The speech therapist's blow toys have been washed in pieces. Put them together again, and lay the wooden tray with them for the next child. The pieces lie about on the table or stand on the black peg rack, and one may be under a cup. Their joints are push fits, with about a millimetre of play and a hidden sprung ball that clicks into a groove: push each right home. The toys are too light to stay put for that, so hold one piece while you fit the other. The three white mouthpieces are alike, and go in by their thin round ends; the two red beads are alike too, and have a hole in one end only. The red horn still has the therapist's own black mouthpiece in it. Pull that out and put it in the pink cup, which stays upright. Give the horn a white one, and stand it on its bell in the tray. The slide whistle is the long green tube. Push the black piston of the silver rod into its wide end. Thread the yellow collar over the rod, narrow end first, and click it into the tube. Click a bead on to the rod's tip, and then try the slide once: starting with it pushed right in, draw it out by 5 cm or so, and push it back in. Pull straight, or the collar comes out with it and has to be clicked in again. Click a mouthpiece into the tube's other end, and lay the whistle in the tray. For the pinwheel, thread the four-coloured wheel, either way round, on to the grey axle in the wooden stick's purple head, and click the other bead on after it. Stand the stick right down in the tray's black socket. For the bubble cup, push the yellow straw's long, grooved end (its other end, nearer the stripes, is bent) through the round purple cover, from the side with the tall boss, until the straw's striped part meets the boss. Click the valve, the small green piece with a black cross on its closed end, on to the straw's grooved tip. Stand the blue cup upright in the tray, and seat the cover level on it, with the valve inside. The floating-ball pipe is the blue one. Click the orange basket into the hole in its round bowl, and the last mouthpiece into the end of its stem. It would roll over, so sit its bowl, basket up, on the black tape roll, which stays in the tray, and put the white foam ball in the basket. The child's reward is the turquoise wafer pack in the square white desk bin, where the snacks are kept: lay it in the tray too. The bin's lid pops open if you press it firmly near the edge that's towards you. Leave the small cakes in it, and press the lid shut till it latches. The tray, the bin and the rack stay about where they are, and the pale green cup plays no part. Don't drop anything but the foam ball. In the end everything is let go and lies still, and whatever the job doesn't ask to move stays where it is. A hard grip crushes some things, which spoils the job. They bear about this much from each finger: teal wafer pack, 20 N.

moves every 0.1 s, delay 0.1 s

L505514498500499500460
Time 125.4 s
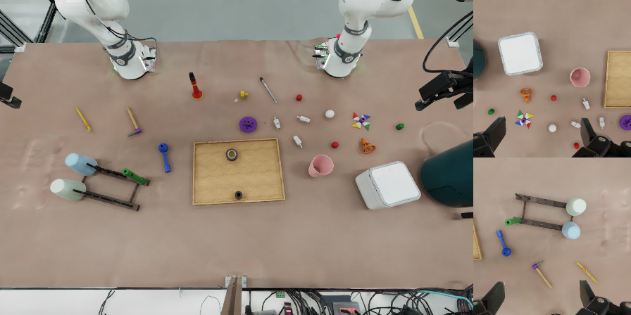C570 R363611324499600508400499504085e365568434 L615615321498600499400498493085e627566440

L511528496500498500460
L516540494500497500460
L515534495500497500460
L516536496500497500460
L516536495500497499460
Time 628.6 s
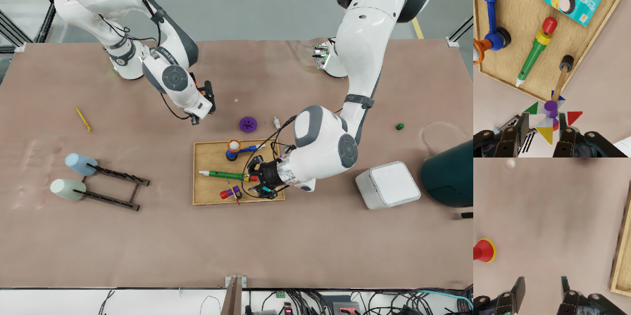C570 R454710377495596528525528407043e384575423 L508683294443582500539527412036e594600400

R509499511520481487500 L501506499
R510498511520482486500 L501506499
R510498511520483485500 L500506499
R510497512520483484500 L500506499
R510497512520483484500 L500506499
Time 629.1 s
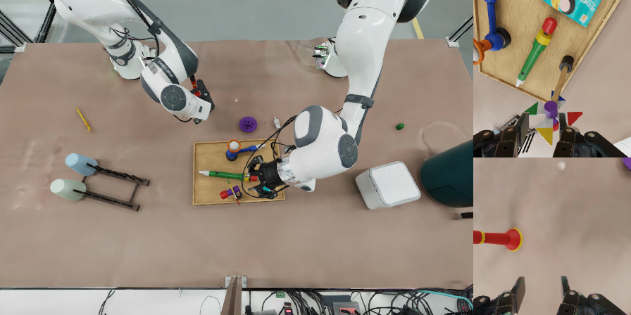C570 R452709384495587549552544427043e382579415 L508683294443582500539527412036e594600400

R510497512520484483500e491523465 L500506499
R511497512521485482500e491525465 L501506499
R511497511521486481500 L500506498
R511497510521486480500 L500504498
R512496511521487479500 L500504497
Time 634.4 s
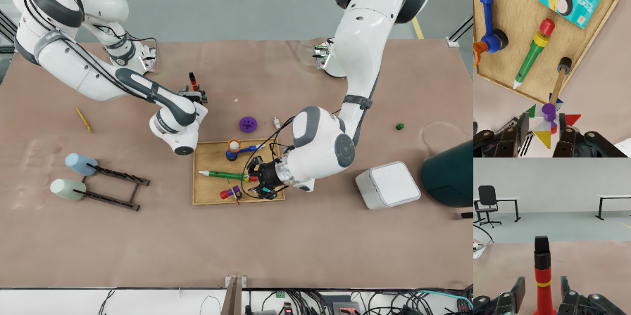C570 R450707413498525597600499503043e372611385 L508685293445583499539525412036e594600400

R497504516
R497503513
R496503511
R496502507
R496501507
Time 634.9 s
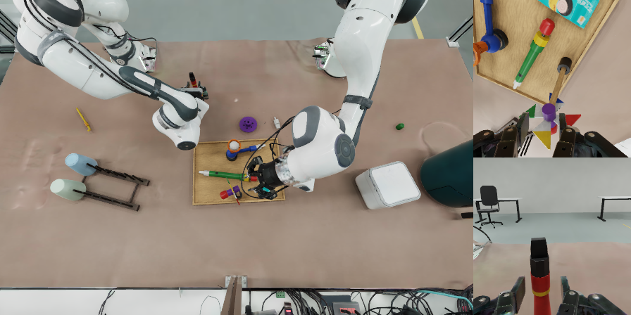C570 R451709419497524597600498504043e372610385 L508685293445583499539525412036e594600400

R496501507
R496500506
R496500506
R496500505
R496500503
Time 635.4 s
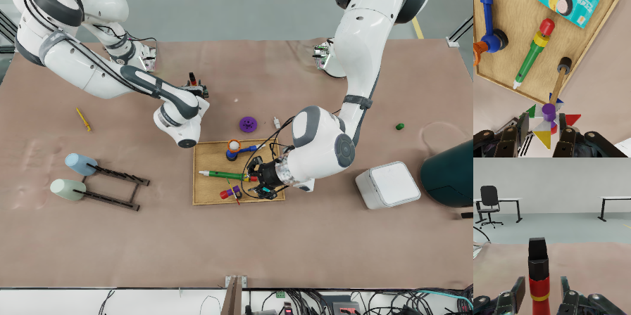C570 R451710421496524597600498504043e372610385 L508685293445583499539525412036e594600400

R496499502
R496498500
R496498500
R496498499
R496498499
R496498499
R496498499
R496498499
R496498499
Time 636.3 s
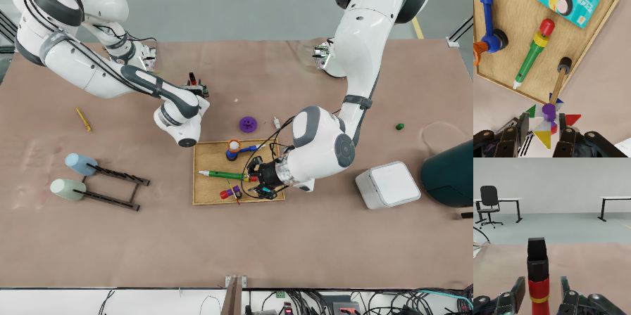C570 R451710422496524597600498504043e372610385 L508685293445583499539525412036e594600400

R496498500
R497499500
R497501500
R498502500
R499502500
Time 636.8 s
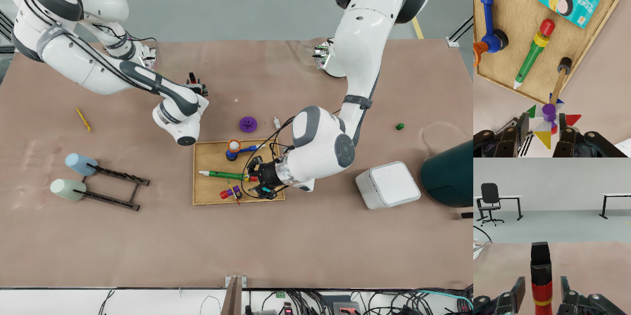C570 R450709422496526596600499505043e372608386 L508685293445583499539525412036e594600400

R500502500
R500502499
R500502499
R500502499
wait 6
R501501500500500500460
R501501500500500500460
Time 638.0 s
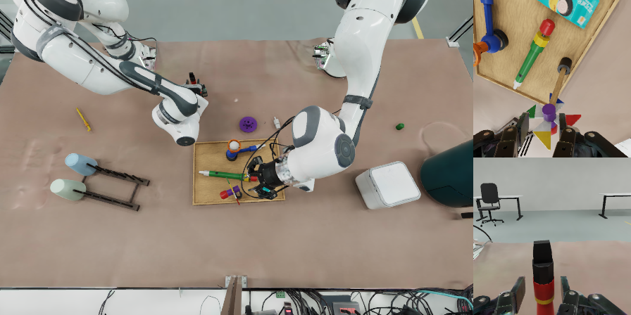C570 R449709422496526596600499504042e372608387 L508685293445583499539525412036e594600400

R501501500500500500460
R501501500500500500473
R501501500500500500477
R501501500500500500477
R501501500500499500477
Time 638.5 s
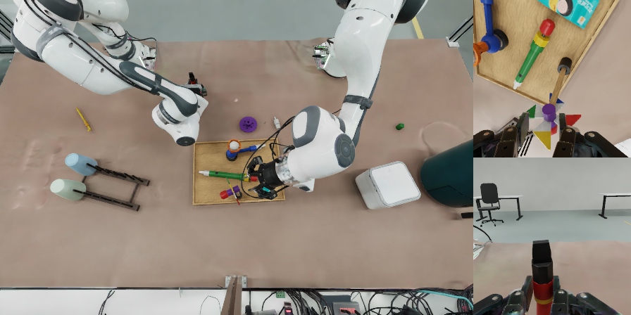C570 R449709422496526596600499504024e372608387 L508685293445583499539525412036e594600400

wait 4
R501493499 L496498514497506500500
R501485499 L492496528493511500500
R500480499 L490494536492513500500
R504474489499503503490 L489492547490516499500
R507470479497506506490 L491491553489517499500
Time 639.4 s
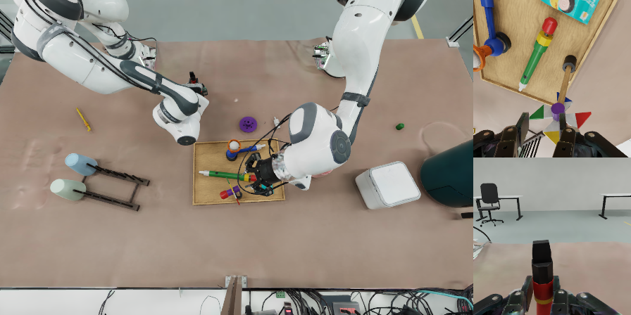C570 R450708422496526596600499504024e373607387 L506684298445583501532522408036e593598401

R506470475496507507490 L494492550489516499500
R508474468496510510490 L496493553489516499500
R509479464495513513490 L497493554488517499500
R509484466496513513490 L498495550489515499500
R510488463497514513490 L497494551488516500500
